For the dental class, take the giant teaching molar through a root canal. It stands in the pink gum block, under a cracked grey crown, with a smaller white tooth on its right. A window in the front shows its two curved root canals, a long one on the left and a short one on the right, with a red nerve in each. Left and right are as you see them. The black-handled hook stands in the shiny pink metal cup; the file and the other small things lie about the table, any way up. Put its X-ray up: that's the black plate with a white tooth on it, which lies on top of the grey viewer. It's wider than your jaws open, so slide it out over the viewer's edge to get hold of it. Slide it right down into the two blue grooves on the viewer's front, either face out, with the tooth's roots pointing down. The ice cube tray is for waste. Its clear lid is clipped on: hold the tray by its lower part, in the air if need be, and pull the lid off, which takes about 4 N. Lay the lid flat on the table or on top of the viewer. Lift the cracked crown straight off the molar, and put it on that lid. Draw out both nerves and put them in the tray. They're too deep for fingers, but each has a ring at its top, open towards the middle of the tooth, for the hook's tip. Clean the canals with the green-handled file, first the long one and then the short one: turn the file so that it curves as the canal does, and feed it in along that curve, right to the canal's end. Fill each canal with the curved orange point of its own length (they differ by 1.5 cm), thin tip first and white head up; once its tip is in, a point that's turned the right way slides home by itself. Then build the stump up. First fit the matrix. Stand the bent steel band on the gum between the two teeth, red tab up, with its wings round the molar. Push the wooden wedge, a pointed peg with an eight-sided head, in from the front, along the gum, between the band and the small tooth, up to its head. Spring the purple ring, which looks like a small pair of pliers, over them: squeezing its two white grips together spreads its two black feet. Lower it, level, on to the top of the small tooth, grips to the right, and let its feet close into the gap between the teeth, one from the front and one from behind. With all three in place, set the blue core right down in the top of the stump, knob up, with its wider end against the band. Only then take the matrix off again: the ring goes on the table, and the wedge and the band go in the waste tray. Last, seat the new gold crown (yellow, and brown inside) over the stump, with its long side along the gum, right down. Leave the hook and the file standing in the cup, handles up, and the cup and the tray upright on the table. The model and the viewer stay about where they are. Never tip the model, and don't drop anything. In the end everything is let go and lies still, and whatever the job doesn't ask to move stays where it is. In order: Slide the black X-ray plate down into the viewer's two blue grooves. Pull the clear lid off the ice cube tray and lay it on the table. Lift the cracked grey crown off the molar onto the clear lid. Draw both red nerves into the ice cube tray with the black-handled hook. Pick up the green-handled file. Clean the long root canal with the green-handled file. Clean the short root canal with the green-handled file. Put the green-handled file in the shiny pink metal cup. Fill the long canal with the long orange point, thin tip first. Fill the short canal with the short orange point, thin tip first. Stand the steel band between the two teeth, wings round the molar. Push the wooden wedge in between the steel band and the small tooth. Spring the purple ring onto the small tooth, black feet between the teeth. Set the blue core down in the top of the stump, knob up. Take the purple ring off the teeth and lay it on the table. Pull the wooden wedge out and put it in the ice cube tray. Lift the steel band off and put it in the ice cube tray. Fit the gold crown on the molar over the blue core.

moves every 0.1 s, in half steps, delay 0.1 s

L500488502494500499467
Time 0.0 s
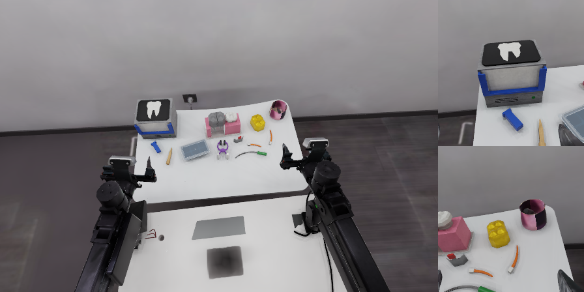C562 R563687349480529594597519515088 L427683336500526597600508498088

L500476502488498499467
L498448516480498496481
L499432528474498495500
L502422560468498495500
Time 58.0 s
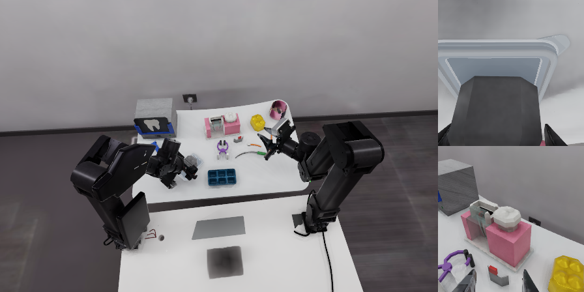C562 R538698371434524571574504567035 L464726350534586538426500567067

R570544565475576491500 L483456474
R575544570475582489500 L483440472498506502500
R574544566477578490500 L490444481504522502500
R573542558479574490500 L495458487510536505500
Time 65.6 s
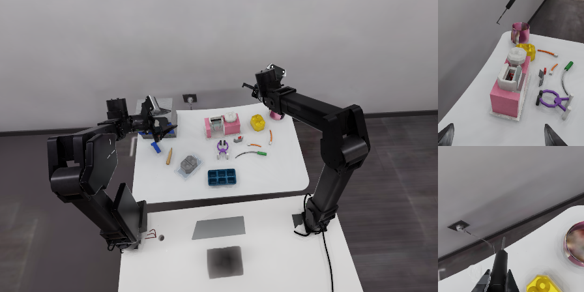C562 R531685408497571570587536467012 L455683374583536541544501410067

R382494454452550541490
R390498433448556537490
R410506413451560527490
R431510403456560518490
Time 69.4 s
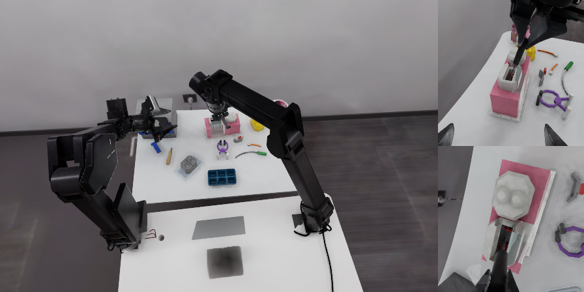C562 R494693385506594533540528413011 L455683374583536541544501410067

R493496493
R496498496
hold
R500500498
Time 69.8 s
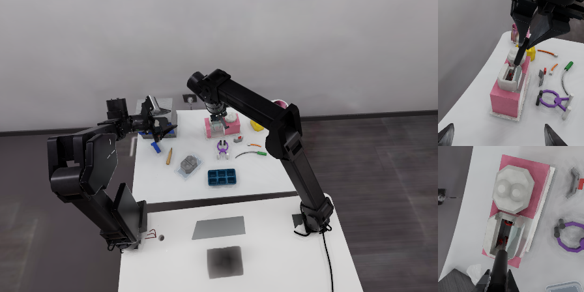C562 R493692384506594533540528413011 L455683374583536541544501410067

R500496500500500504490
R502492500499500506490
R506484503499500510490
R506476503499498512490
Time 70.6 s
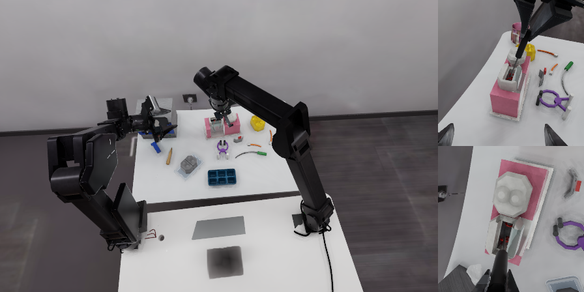C562 R497689385499595531537529412011 L455683374583536541544501410067

R516474504499498514490
R520476502499498514490
R514468497501498512490
R507458495503498510490
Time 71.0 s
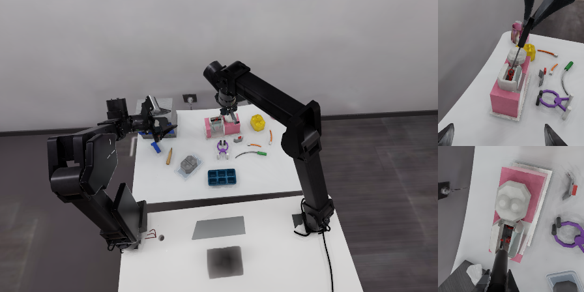C562 R501685385493595530535531411011 L455683374583536541544501410067

R495452491505498509490
R493452489507500509490
R491448487511500511490
R493442485515500512490
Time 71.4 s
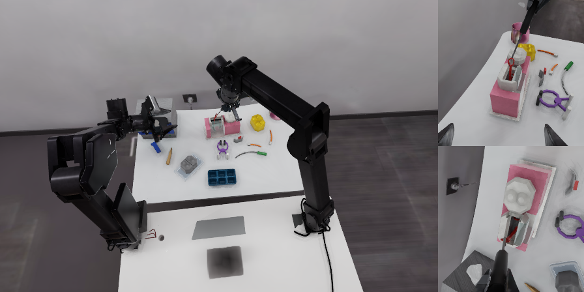C562 R500676383488593534534536413011 L455683374583536541544501410067

R499450490513500511490
R503462492509500509490
R502480496505500507490
R498490500
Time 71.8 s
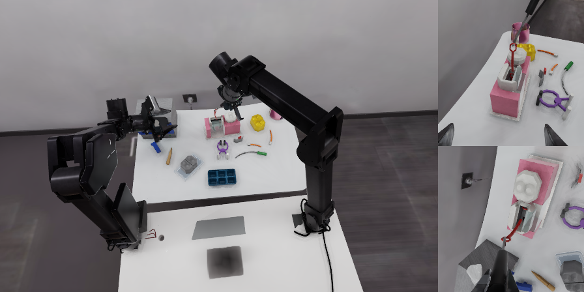C562 R501670381484591539533542416011 L455683374583536541544501410067

R498494502
R498494502
R498494502
R496492502
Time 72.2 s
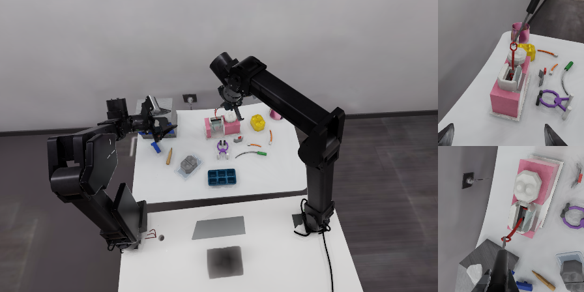C562 R501670381484590540532543416011 L455683374583536541544501410067

R498494502
hold
hold
hold
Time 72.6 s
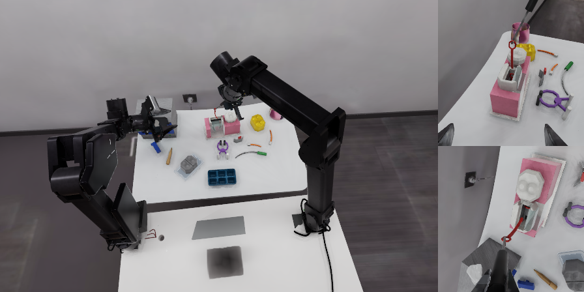C562 R500669382483590540532544416011 L455683374583536541544501410067

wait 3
R497494492500490496490
R494490483501478492490
R491484471499464488490
R490484463500454484490
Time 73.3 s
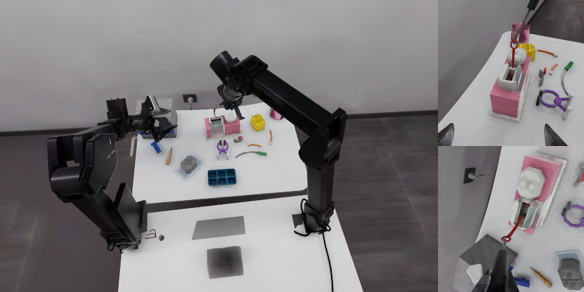C562 R500668380482590539539543419011 L455683374583536541544501410067

R491486453500438478490
R489488447503428474490
R489490445505420472490
R490492443505416474490
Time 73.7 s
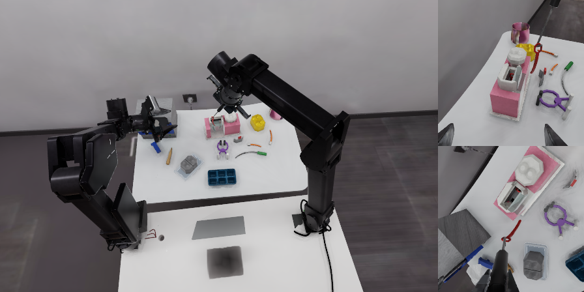C562 R498665371479592532575536445011 L455683374583536541544501410067

R492496443506416477490
R492498443506414477490
R492502443508414477490
R494508443508414479490
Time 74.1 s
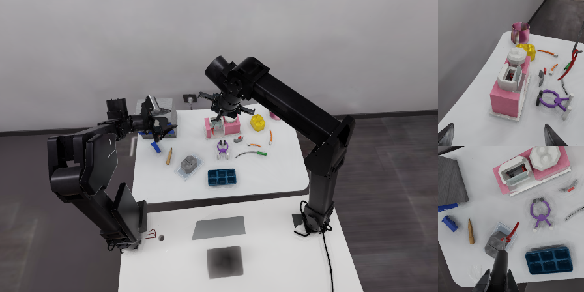C562 R497663361476594524596527492011 L455683374583536541544501410067

R493512445510414483490
R493514445510414483490
R491518447512414485490
R493522445511412487490
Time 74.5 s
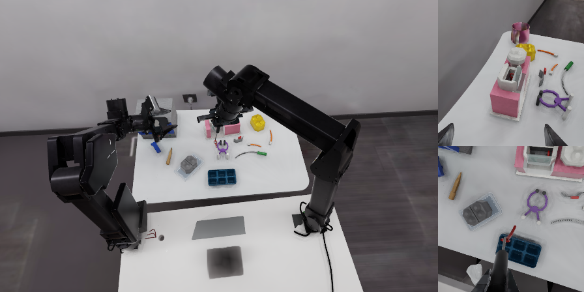C562 R497665352475595516589516543011 L455683374583536541544501410067

R497528445511412489490
R497530445511412491490
R497536445511412493490
R498538443513412495490
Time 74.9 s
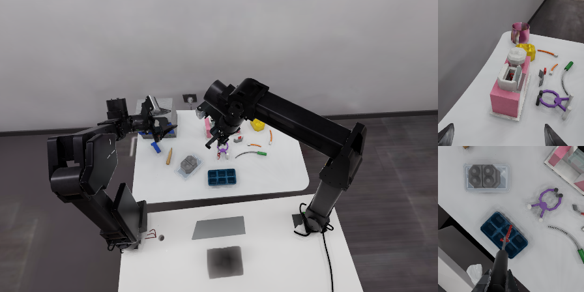C562 R498671343474596508555508583011 L455683374583536541544501410067

R499542446513416495490
R499542448510418497490
R500538458508432499490
R502534464506442499490
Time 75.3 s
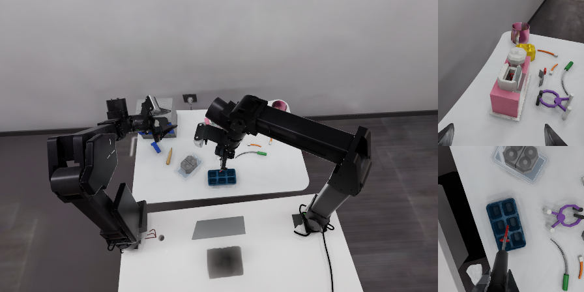C562 R499678335475597501510501600011 L455683374583536541544501410067

R502526476504462498490
R504522482500476498490
R503512490498488498490
R501506492498494500490
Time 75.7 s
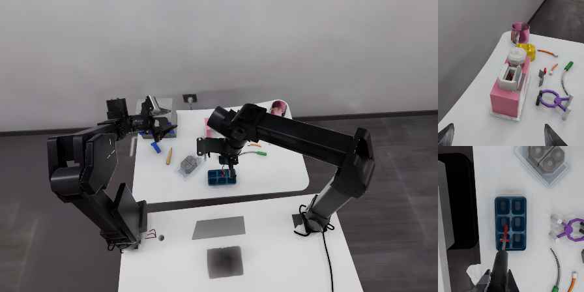C562 R500682332476597499493499600011 L455683374583536541544501410067

R499504492
R499504492
R499504494
R499502494
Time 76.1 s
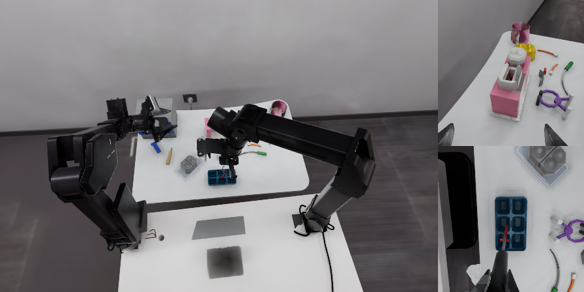C562 R500682332475597499492499600011 L455683374583536541544501410067

R501502494
R500502496
R500502496
hold
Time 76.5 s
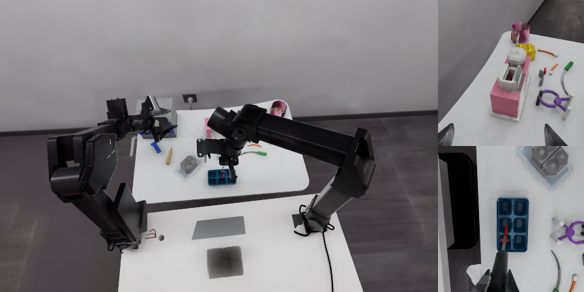C562 R500682332475597499492499600011 L455683374583536541544501410067

hold
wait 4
R498516502
R495534506
R493544505
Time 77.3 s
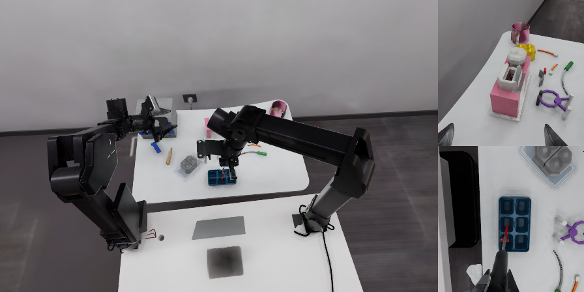C562 R500685331476597497491501600011 L455683374583536541544501410067

R493542507
R495530506501498506490
R497520506501498508490
R508508505502498516490
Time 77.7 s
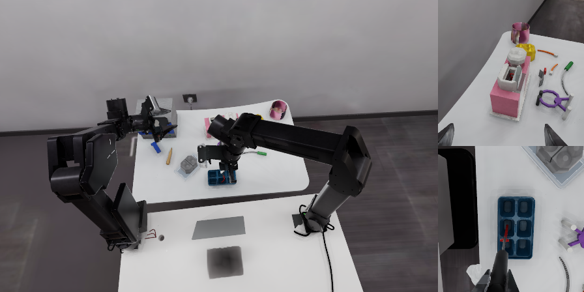C562 R500692331476597496491501600011 L455683374583536541544501410067

R516498506502498524490
R519494508501498528490
R518496506501498528490
R518500506501498526490
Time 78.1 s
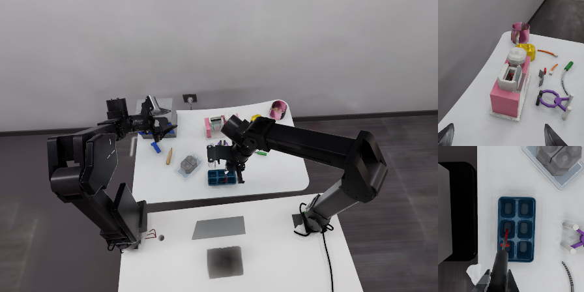C562 R505694331462592496491501600011 L455683374583536541544501410067

R518500506503498526490
R519502506503498526490
R519502506503498526490
R518502506501498526490
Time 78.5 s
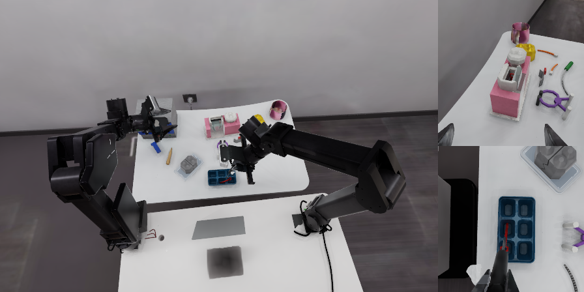C562 R510695332449586496491500600011 L455683374583536541544501410067

R518502506502496524490
R518504504504496524490
R518506504504498524490
R519510506502500522490
